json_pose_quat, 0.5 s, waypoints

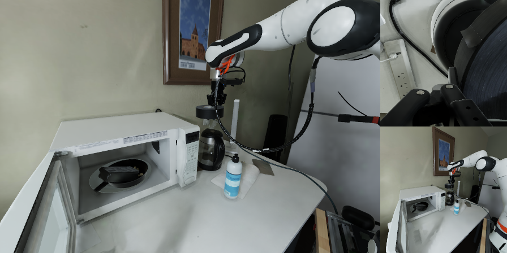R 637 -287 348, -2 -3 -100, 24 97 -3, 43. Camera 255 459 499, 58 -76 -29, -79 -61 4
{"arm": {"position": [0.637, -0.287, 0.348], "rotation": [0.009, -0.123, -0.992, 0.015], "gripper": 0.043}}

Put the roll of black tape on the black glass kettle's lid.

{"arm": {"position": [0.631, -0.326, 0.290], "rotation": [0.002, -0.113, -0.994, 0.000], "gripper": 0.003}}
